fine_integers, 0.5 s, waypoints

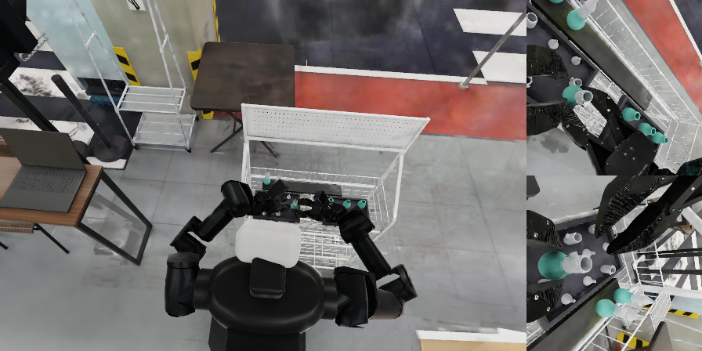R 450 -122 103, 35 73 -59, 90 -43 0, 37. L 436 -79 167, 41 -53 -74, -80 -60 -1, 25. Camera -101 12 1335, 50 2 -87, 7 -100 2
45031,-12152,10321,-20580,-13014,-10544,3715,43578,-7890,16651,23913,-12021,9239,2452

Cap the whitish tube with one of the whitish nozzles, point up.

45035,-12150,10318,-20591,-13010,-10549,0,47474,-6869,8912,25065,-9869,9877,2392
